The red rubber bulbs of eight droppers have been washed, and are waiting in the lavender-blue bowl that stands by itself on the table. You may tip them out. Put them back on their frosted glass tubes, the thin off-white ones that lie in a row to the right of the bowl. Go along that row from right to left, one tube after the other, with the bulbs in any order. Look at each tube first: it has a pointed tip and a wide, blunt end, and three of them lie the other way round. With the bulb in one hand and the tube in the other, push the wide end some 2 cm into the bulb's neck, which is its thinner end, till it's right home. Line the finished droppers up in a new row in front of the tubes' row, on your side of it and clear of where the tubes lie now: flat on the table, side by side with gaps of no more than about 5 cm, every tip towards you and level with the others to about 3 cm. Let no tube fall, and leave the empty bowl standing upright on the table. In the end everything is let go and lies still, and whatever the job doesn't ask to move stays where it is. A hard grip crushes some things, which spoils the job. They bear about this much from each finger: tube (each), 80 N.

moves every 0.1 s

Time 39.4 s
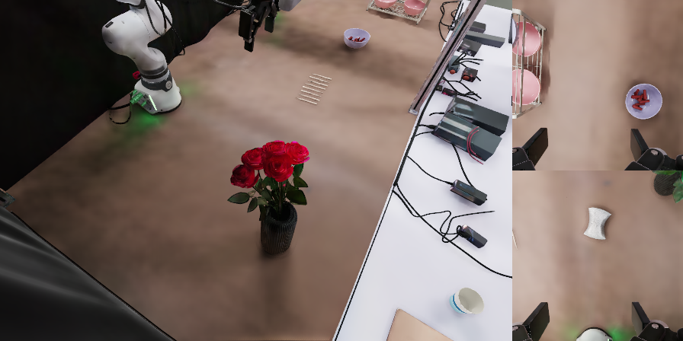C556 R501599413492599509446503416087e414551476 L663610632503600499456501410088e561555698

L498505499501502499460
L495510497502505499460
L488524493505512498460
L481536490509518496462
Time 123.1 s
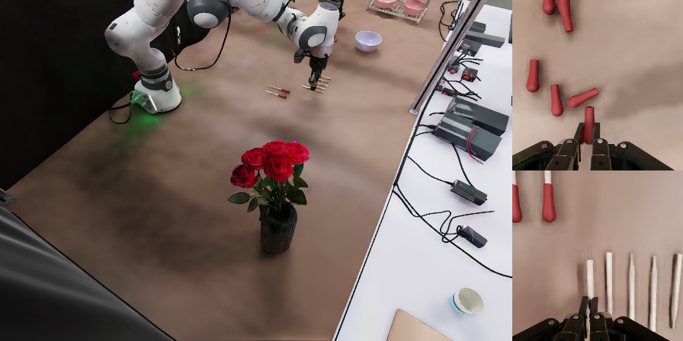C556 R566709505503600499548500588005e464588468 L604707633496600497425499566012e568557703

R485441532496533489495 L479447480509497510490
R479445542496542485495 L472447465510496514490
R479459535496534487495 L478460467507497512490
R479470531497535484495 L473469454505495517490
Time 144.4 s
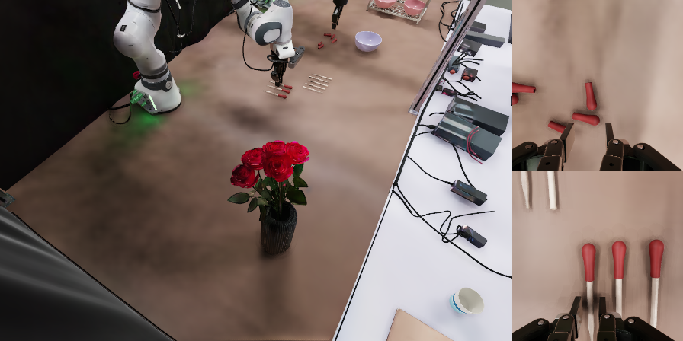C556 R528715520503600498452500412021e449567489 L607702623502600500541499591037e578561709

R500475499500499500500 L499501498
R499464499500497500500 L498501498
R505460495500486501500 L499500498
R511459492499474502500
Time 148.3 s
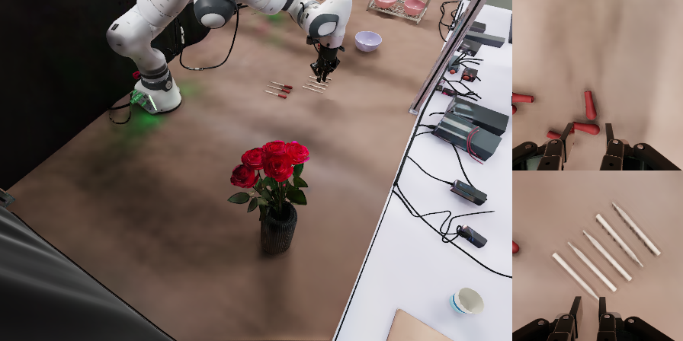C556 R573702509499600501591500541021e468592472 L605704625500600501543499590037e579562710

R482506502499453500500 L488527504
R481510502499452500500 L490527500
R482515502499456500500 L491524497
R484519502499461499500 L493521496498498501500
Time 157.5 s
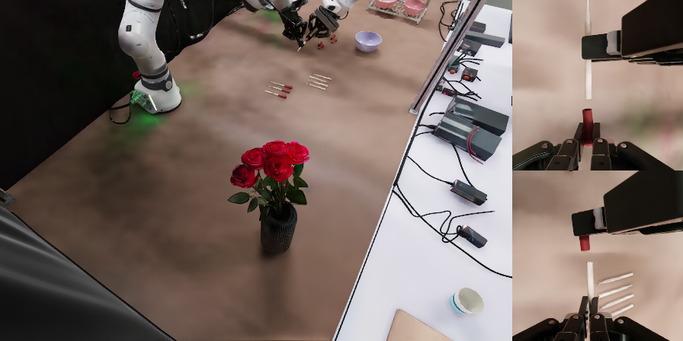C556 R555688555548584473572445458005e451570503 L564690574448583519427446542013e585584671

R500503500
R500503500 L502499502
R499502501 L501499502
R499502501 L500499502
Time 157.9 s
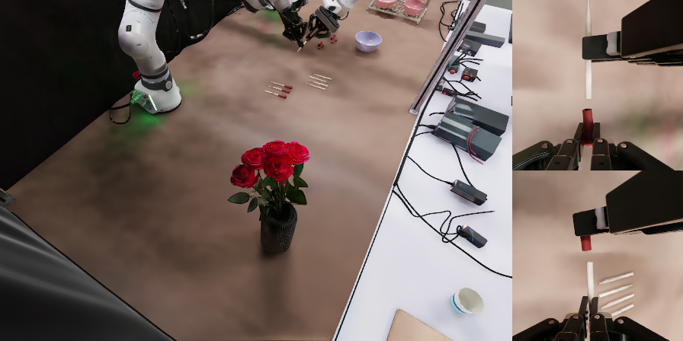C556 R555689555547584473572445458005e452570503 L564690574448583519427445542013e586584671

L500499502
L500499502
L500499502
L500499502
L500499502
L500499502
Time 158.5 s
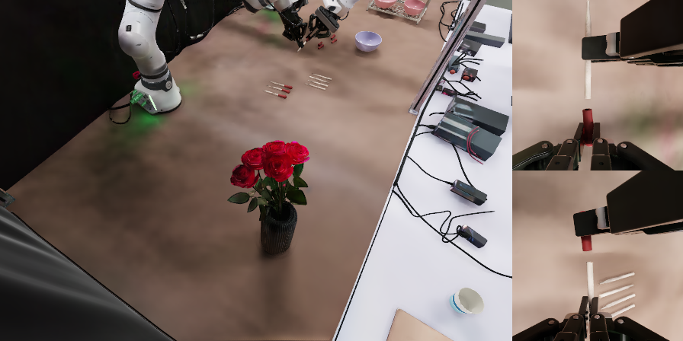C556 R555689555547584473572446457005e452570503 L564690574448583519427445542013e586584671

L500499502
L500499502
L500499502
L500499502
L500499502
L500499502
L499499502
hold
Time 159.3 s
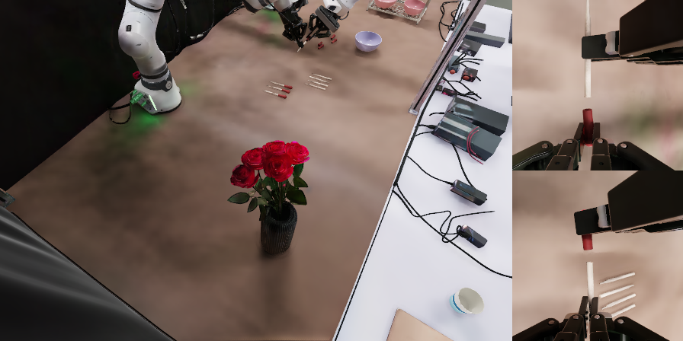C556 R555689555547584473572446457005e452570503 L565689574448583519428445542013e586584671

hold
L500500499
L500500498500501500490
L499500495499503500490
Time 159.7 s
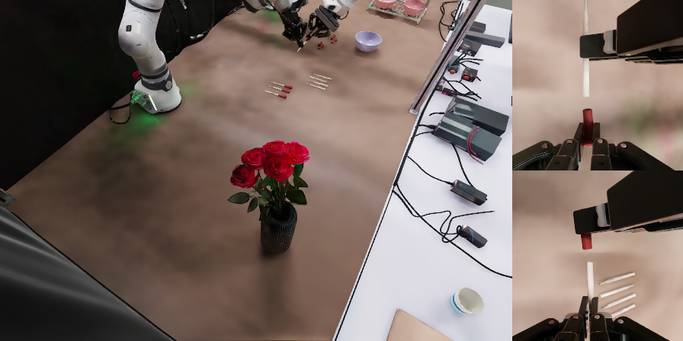C556 R555689555547584473572446457005e452570503 L564689575448583519428446543013e585584671

L498500493499505500490
L498500491499507501490
L499501489500507500490
L500502487500507500490
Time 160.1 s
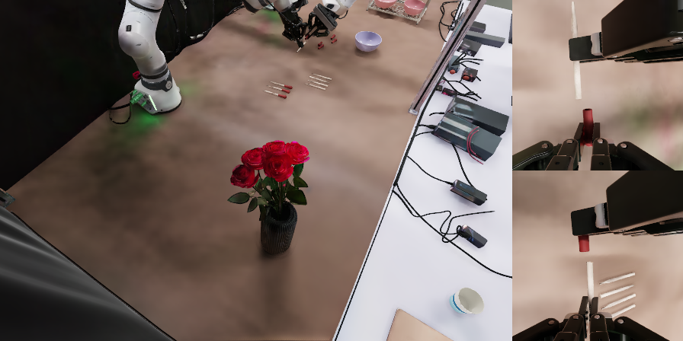C556 R555689555547584473572446457005e452570503 L563688575448583521431445547013e585584671

L501504486500506500490
L503507487500504499490
L505509488
L506511490
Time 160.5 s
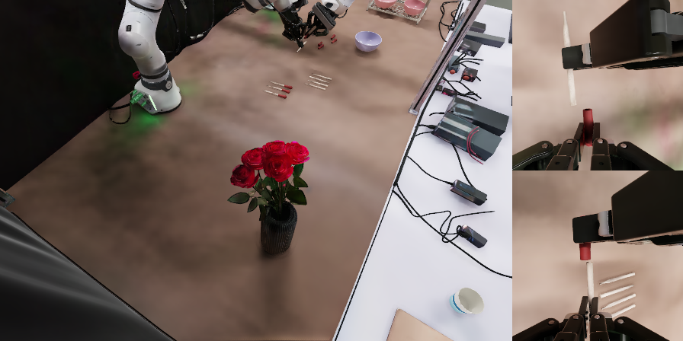C556 R555689555547584473572446457005e452570503 L562686574448583522433445549013e584584670

L507511490
L507511491
L507510490
L506507491
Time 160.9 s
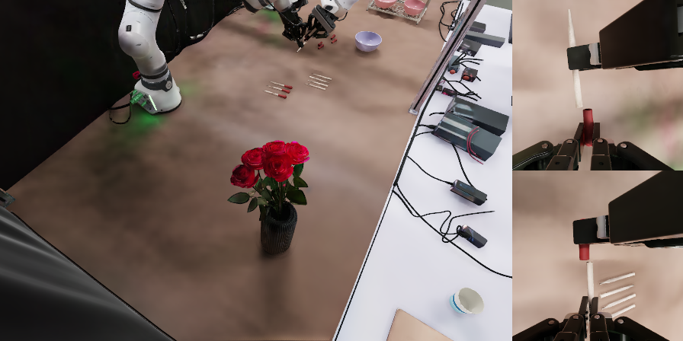C556 R555689555547584473572446457005e452570503 L562689573449583523433445550012e585586668

L504503494
L503499497
L502497499
L501496500
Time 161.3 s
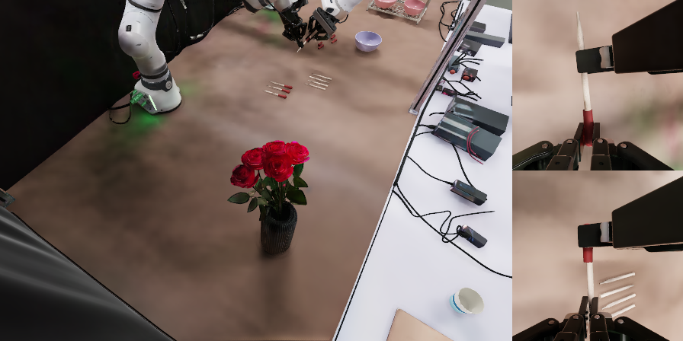C556 R555689555547584473572446457005e452570503 L563690571449583523433445551012e585588667

L500497501
L499497502
L499498502
L499498502
L499498502
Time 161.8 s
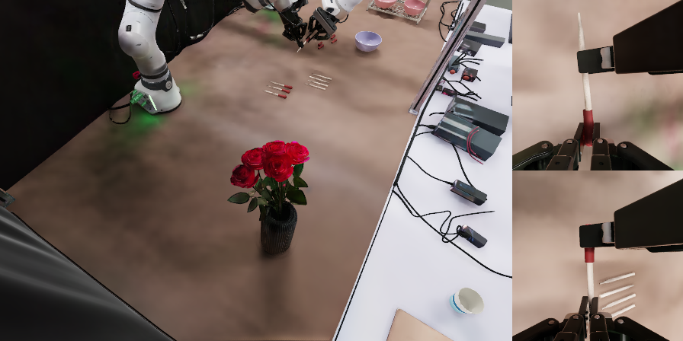C556 R555689555547584473572446457005e452570503 L564690571449583523433445550012e585588667

L499498502
L499499502
L499499502
L499500502
L499500502
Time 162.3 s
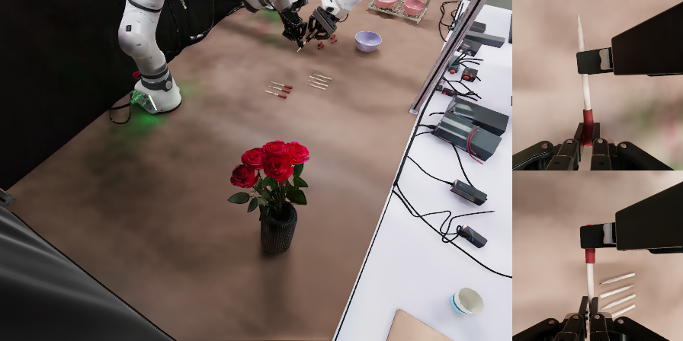C556 R555689555547584473572446457005e452570503 L563689571450583523433446550012e585588667

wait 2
L500501500
L499501499
L499501498
L498501496
L497501495
L495501493
L494501490
L492501487
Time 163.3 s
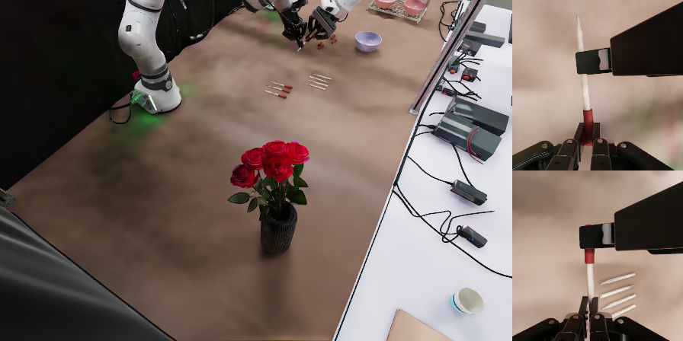C556 R555689555547584473572446457005e452570503 L563689571450584523432446550012e585588667

L490501484
L488500480
L486500477
L485500475499500503490
